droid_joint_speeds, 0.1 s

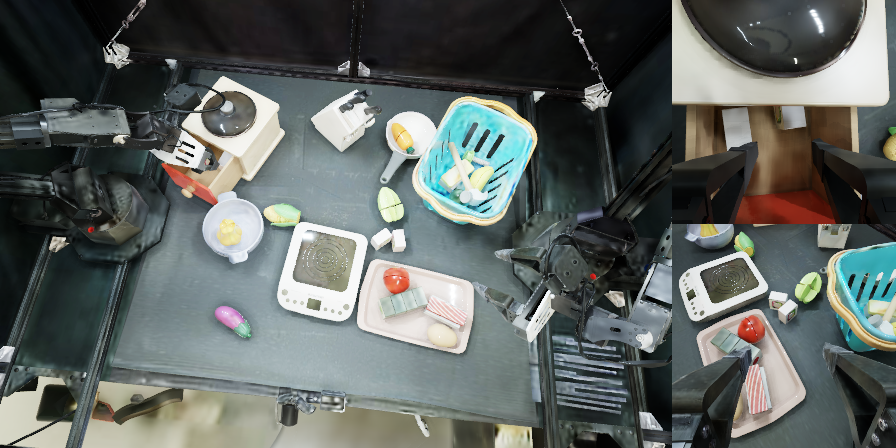R joints 74 -23 50 -55 91 124, -92 -258 192, 49 71 -50, 82 -57 -1, 60. L joints 30 -40 65 7 36 -43, 117 287 83, 29 -37 -89, -42 -88 23, 40. Camera -299 -10 877, 36 2 -93, 9 -100 2

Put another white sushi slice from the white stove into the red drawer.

[0.00, 0.00, 0.00, 0.00, 0.00, 0.00, 0.00, -0.52, 0.28, -0.42, 0.19, 0.24, -0.40, 0.18]
